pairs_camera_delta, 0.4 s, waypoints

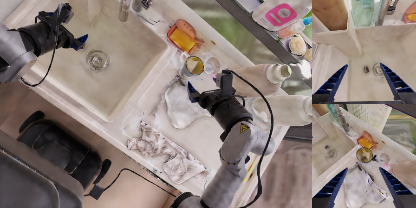R 169 -76 769, -29 -61 73, 96 -16 24, 98. L -305 -286 785, 29 -51 81, 75 65 14, 102. Camera 848, 24 -5 -97

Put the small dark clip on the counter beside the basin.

R: position x=+0 y=+0 z=+0 rotation rx=+0.0 ry=-0.1 rz=+0.0 grip=+1 | L: position x=-25 y=+37 z=+107 rotation rx=-15.0 ry=-12.9 rz=-18.7 grip=-40
